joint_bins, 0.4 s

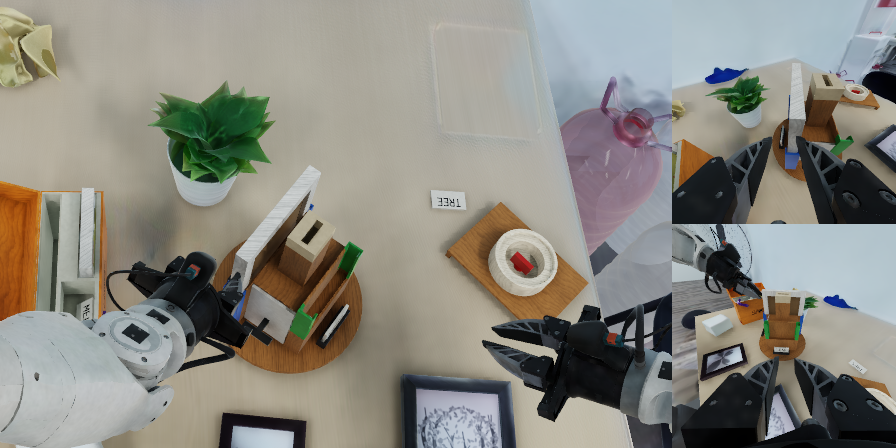R joints -90 37 50 -128 84 -26 23, 336 -217 232, 50 70 -51, 82 -57 1, 20. L joints 131 54 -101 -128 -115 -21 15, 441 108 201, 67 -46 -58, -57 -82 0, 31. Camera 11 193 1170, 45 -21 -87, -9 -98 19

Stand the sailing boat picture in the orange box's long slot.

128 128 128 128 128 128 128 65 131 129 127 128 132 126 126 99
